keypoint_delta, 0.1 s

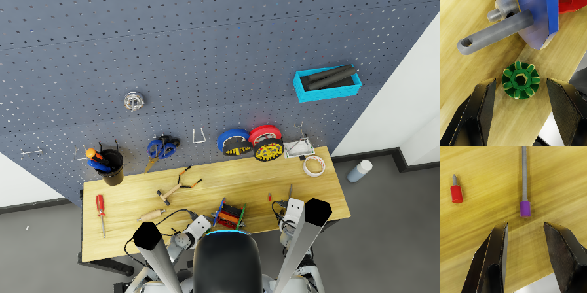R 250 1099 269, 17 75 64, 97 1 -26, 30. L -44 1111 210, 47 76 44, 68 0 -74, 43. Camera 1128, 1 90 43, 100 -1 0

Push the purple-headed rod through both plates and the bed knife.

R503510510497501501505501499 L492476494502503490500502500
